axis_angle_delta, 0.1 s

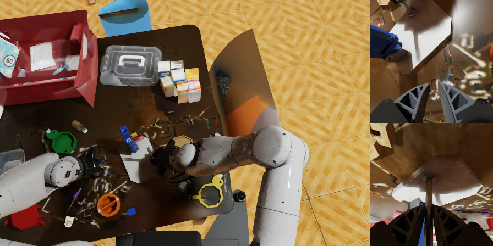R 381 107 81, 22 63 -74, -95 32 0, 10. L 337 289 97, 27 -30 -92, -92 22 -34, 21. Camera 69 -40 1194, 38 2 -92, 1 -100 -1

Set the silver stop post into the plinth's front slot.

right position: -0.1 0.0 -0.1; rotation: 0.01 0.01 -1.00 3.7; gripper: 0.0
left position: 0.0 0.0 0.0; rotation: -0.28 -0.29 -0.92 0.1; gripper: 2.1
